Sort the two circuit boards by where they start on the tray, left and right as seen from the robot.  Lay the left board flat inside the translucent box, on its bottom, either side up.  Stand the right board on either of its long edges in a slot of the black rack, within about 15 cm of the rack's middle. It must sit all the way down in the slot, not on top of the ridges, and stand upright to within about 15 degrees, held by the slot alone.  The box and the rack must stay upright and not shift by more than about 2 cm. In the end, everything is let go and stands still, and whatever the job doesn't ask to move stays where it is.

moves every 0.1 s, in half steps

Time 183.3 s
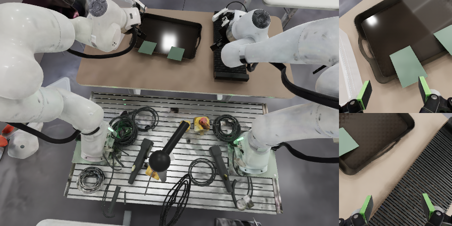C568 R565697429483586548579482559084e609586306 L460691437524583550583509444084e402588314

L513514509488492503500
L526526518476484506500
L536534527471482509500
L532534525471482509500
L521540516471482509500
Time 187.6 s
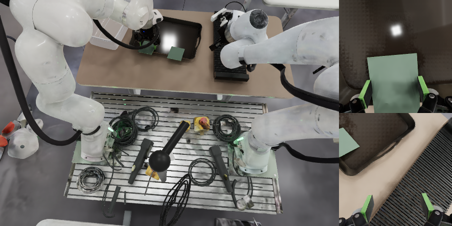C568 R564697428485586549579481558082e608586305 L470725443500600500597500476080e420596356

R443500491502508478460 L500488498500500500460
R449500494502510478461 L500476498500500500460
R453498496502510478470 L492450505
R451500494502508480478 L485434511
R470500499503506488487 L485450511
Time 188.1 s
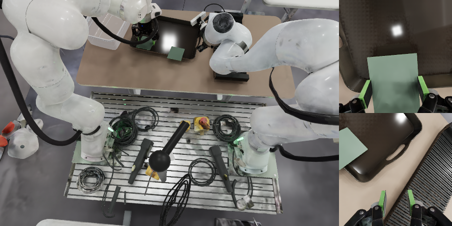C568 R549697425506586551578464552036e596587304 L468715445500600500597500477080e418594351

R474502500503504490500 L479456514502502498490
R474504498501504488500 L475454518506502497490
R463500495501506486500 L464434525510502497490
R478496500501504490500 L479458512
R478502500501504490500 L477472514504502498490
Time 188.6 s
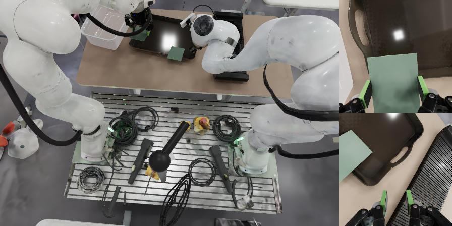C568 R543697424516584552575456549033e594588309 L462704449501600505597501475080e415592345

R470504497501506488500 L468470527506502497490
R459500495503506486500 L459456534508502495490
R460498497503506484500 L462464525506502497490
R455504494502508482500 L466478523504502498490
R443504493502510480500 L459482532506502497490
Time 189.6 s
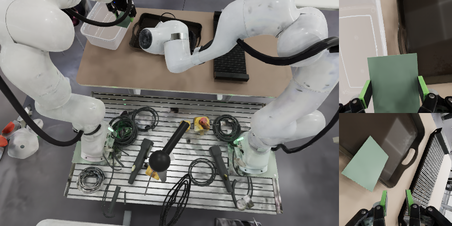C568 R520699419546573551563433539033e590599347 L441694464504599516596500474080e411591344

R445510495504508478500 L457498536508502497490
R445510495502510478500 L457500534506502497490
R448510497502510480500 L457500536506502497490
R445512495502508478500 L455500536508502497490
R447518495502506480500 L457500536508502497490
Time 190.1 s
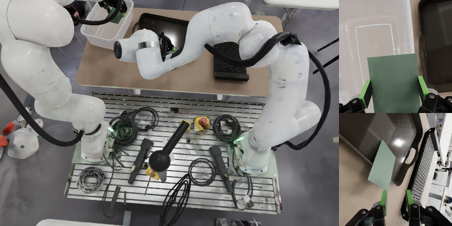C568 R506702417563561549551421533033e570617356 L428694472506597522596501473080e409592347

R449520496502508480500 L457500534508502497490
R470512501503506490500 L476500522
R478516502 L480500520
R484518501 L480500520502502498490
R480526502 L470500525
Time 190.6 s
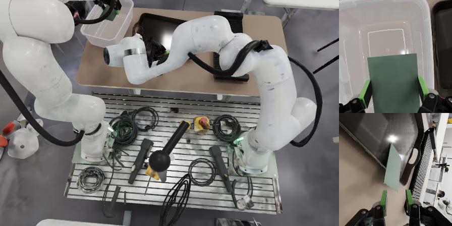C568 R498707416569555547546416530033e558629356 L421694478507596525596501472080e408593350

R484520499 L481502516
R492514503 L493498513
R500510504 L491498513
R500516504 L485498511
R498518502 L487500511
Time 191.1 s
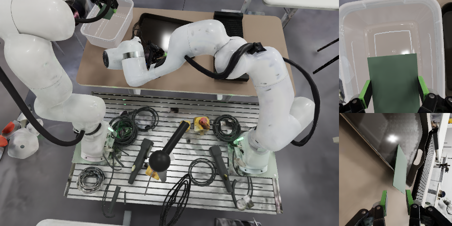C568 R496712416569555547545416530033e555633356 L416695481507596526596501472080e407594352

R498516502 L491498511
R496514502 L489498511
R498514502 L489498511
R498508502 L495500506
hold
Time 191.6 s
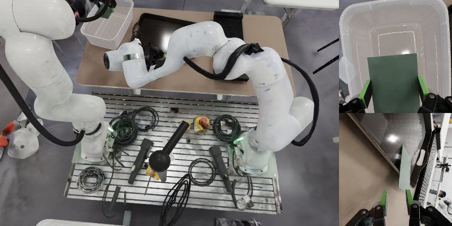C568 R496715416569555547545416530033e554634356 L413695483507596526596501472080e407594354

hold
L500496502
L500496502
hold
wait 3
R509508511 L502522496
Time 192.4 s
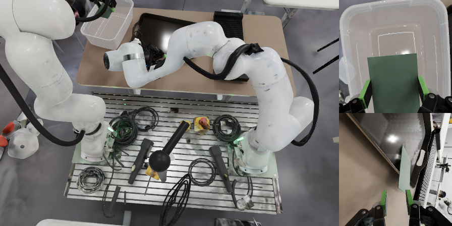C568 R496715416569554547545416530033e554634356 L414695483508596526596500471080e407594354

R518516521 L503546492502498498490
R528520526 L504564496
R530516523 L502562500
R526506518 L502556502
R521502514 L502556502
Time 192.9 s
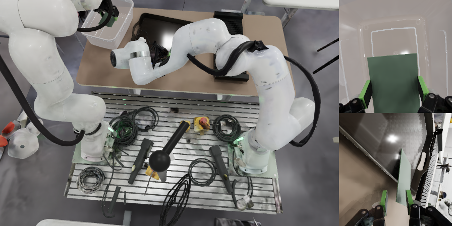C568 R502719422569554547545416530033e557633359 L414710482508596526596499472080e407597359

R513502507498498498467 L500560500
R506500501498498498467 L500558502
R502496498500500500469 L500552502
R502494500500500500478 L500548502
R506486501500500500487 L500536502
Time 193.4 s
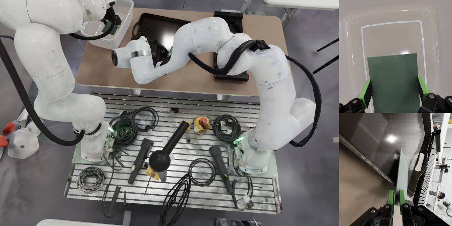C568 R503718423570554547544416530010e558632359 L414722482508596526596499472080e408600365

R506486501498500502491 L500528502
R512466503498500502492 L500512502
R518446502498500502493 L500504500
R526438504497496506500 L500498500500500500514
R532440503495492508500
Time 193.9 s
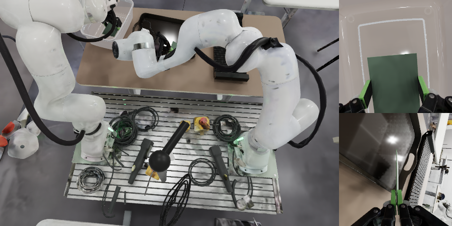C568 R507705425568556548546417532002e565623356 L414726482508596526596499472081e408601367

R537446505495490508500
R540448503493486515500
R542450502492480521499
R542460502494482519499
R548464500493482517499 L500488498
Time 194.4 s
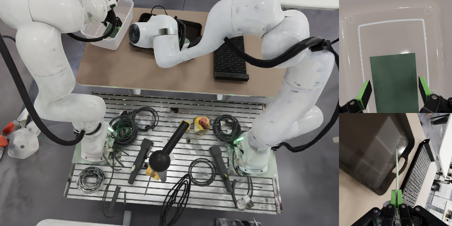C568 R516692427552567553552426543002e583602347 L414726482508596526596499472084e408601367

R546470498492480519499 L500474498
R548466502494484519499 L500472498
R556466499494482519499 L498460498
R552474496490480519499 L496448498
R564472500492480521499 L497428494
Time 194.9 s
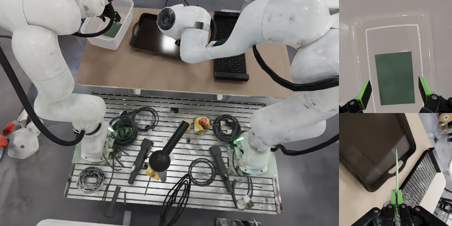C568 R528683429529578556555439556002e595590324 L414715482509596527596499472084e408598361

R556476497494484519499 L495426490
R536492493493488513499 L497442494
R542490498493486513499 L495444494
R546486500493484517499 L495438492
R544488496495488514499 L495444490
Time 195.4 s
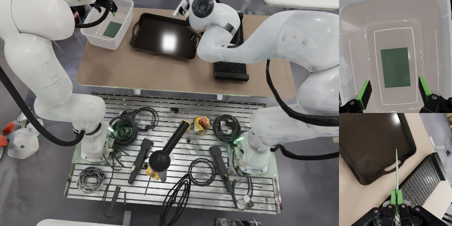C568 R539679429511583554555449566002e597587304 L414698480509596526596499472084e407594352

R548490494495486514499 L495452490
R550490496492482519499 L497460492
R570486500492480523499 L498472496
R566490494492480521499 L498488496
R558496493492478521499 L498506500
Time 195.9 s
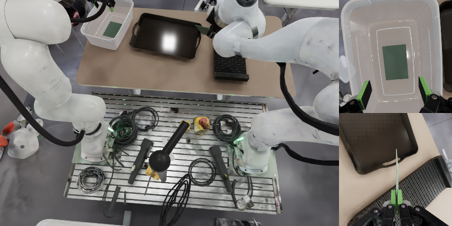C568 R551676429492586550551461576002e605587297 L413690478509596526596499472084e406592347

R564496496492478523499 L498506504
R564498496492480523499 L498500502
R562500495492480523499
R560504493492478523499
R560504495492478523499
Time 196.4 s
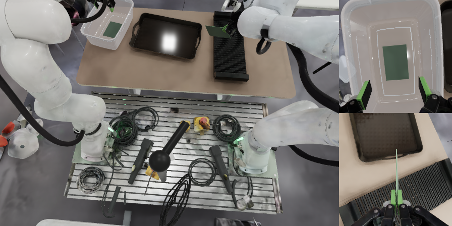C568 R570676430465585539541477588002e621588296 L413691478508596526596499472084e406592348

R560508497492478523499
R558510497492478523499
R558516497492480523499
R556520497492480523499
R550526502492478521499
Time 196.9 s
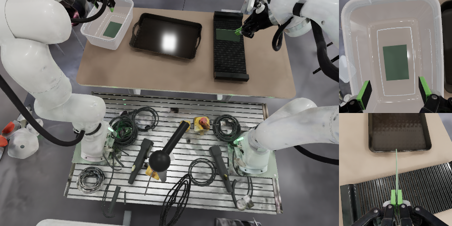C568 R585680429443578525527490596002e629589301 L413691478508596526596499472084e406592348

R550530502492478523499
R546538502492480523499
R542542500492480523499
R522526502495488512499
R512524505497490510499
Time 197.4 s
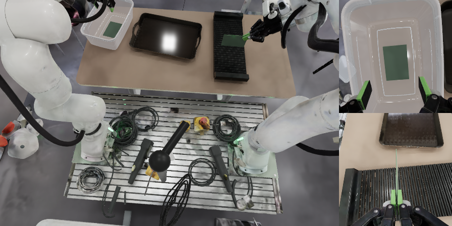C568 R596689429429570510513499599002e624588317 L413691478508596526596499472084e406592348

R508526497497488512499
R520538498495488514499
R510522505497492508499
R498514502498496504499
R502512498
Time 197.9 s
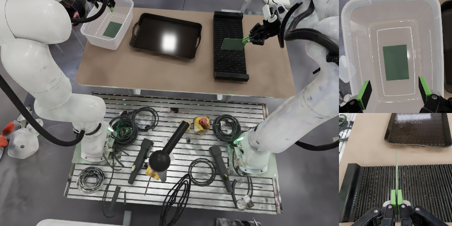C568 R598695429424565503505502600002e614589329 L413691478508596526596499472084e406592348

R504516496
R500518498500500504499
R498516500
R502514500
R502514500
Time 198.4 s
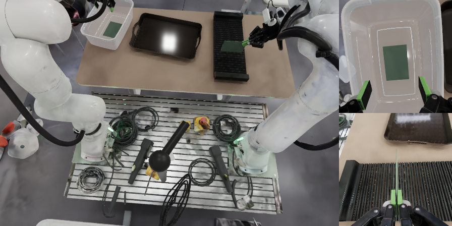C568 R599699429423564503505502600002e611591333 L413691478508596526596499472084e406592348

R498508500
R498504498
hold
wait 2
R502504502499500506499
R504508504499500508499
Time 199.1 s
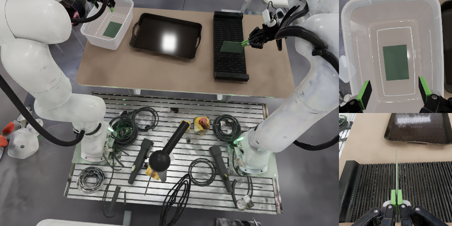C568 R598700428422563503505502600002e610591335 L413691478508596526596499472084e406592348

R508512505
R503512506500498504499
R500508504499500508499
R504512502499500508499
R500512502
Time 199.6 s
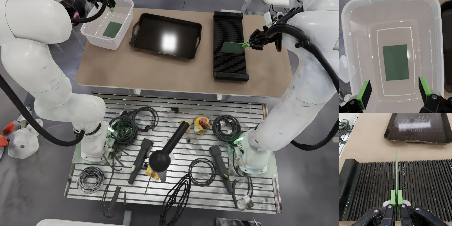C568 R600703429419558502505503600002e606594343 L413691478508596526596499472084e406592348

R496508502
R500508502
R502512500
R500512500
R500500500
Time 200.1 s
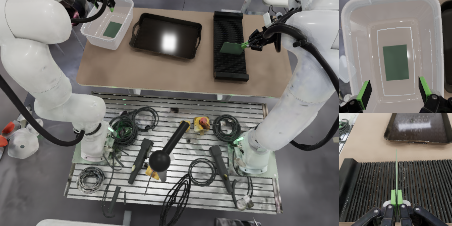C568 R600704429418558502505503600002e605595344 L413691478508596526596499472084e406592348

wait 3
R500502500
R500504502
R500504504
R501504506
R500504504
hold
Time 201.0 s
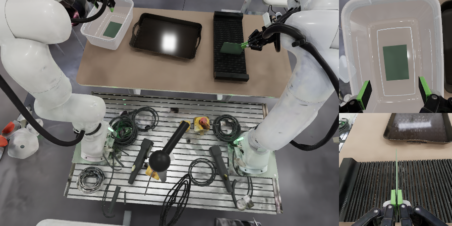C568 R600705430419558502504503600002e605595344 L413691478508596526596499472084e406592348

hold
hold
R500502502500502498499
R498506500501502494499
R494508501501502492499
R494508499499500492499
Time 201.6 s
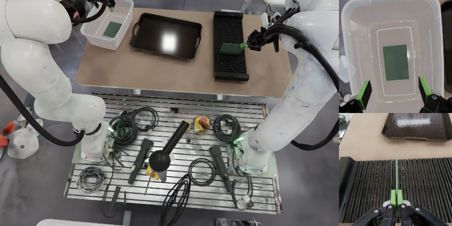C568 R599706430421561503506503600002e605595343 L413691478508596526596499472084e406592348

R500508498
R502508498
R500510498
R500512498
R500514498
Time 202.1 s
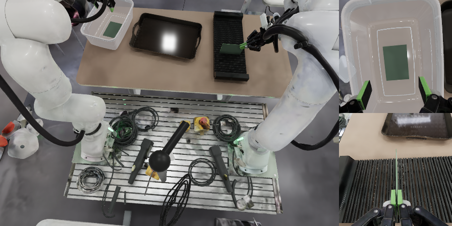C568 R599707430421562503506503600002e605595343 L413691478508596526596499472084e406592348

R500500500
R500500500500500500499
hold
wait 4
R500500500500500500540
R500500500500500500540
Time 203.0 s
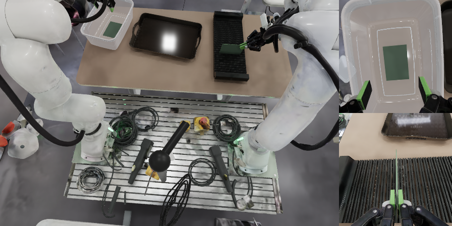C568 R599707430421562503506503600009e605595343 L413691478508596526596499472084e406592348

R502498500500500500540
R504498500500500500540
R516488499500500500540
R526478498500500500540
R540462499500500500540
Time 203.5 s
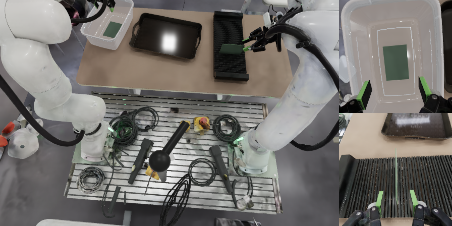C568 R603704430421562503506502600050e607594342 L413691478508596526596499472084e406592348

R546454496498500500539
R544452496498498500530
R538454497498498500522
R520476498498500500514
R506494497500500498506
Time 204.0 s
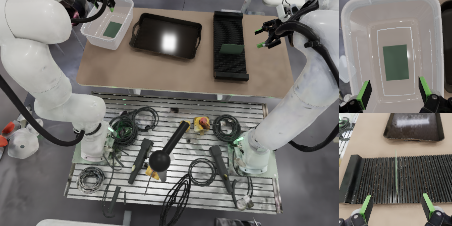C568 R611694430421561503506503600084e611593339 L413691478508596526596499472084e406592348

R498504498
hold
hold
hold
hold
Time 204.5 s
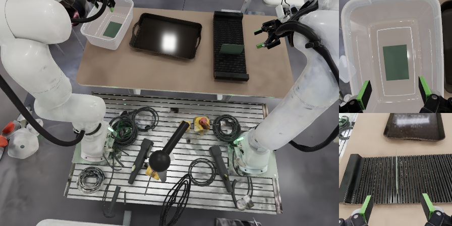C568 R611695430421562503506502600084e611592339 L413691478508596526596499472084e406592348

hold
hold
hold
hold
hold
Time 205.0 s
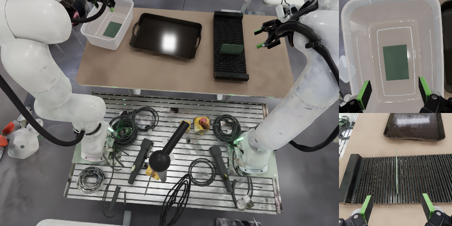C568 R611694430422562503506502600084e611592339 L413691478508596526596499472084e406592348

hold
hold
hold
hold
hold
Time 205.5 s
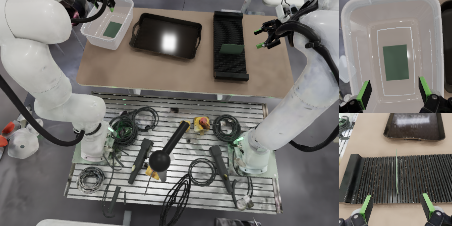C568 R611694430422562503506502600084e611592339 L413691478508596526596499472084e406592348

done
